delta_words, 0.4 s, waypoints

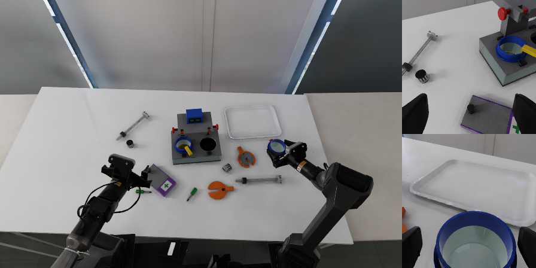R 343 889 515, -47 35 81, 87 1 50, 91. L -217 755 363, 19 52 83, 95 11 -29, 81. Camera 960, 1 84 55, 100 -1 0

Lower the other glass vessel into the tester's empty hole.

R down 2 away 7 tipaway 0 close 11 L right 0 tipaway 0 open 1
